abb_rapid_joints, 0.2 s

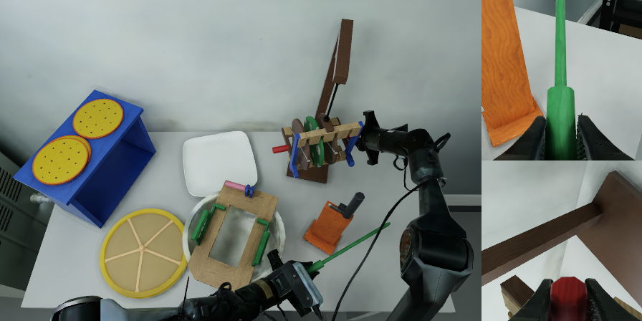R joints -15 115 -95 45 48 34, 531 -311 192, 63 38 -68, -68 -16 -72, 17. L joints -76 95 -54 -45 -18 39, 161 -152 186, 43 -79 -44, -88 -47 -4, 16. Camera -2 -11 944, 51 2 -86, 0 -100 -2
T_ROB_R: MoveAbsJ [-14.9,114.6,-95.5,45.1,47.5,33.5], vmax, fine, tool0;
T_ROB_R: g_MoveTo 17.0;
T_ROB_L: MoveAbsJ [-75.6,94.9,-53.8,-44.9,-17.6,38.9], vmax, fine, tool0;
T_ROB_L: g_MoveTo 16.2;

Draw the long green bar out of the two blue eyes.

T_ROB_R: g_MoveTo 0.0;
T_ROB_L: MoveAbsJ [-78.6,101.4,-56.8,-51.9,-22.8,41.6], vmax, fine, tool0;
T_ROB_L: g_MoveTo 0.0;
